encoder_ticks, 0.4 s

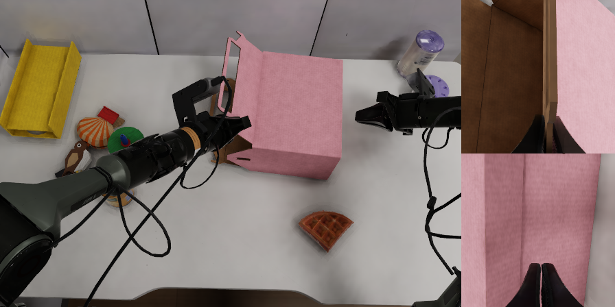R joints -22 123 -78 60 67 -45, 431 -280 111, 27 75 -60, -3 -62 -78, 0. L joints -37 106 -58 35 -13 -85, 383 -9 166, 58 -59 -56, -9 -73 68, 2. Camera 10 5 863, 40 -1 -91, 0 -100 1
1799,3450,1157,2729,2805,1541,0,1627,3253,1392,2446,1901,1086,2

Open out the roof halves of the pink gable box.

1818,3344,1231,2708,2769,1440,0,1569,3240,1275,2302,2136,1318,0
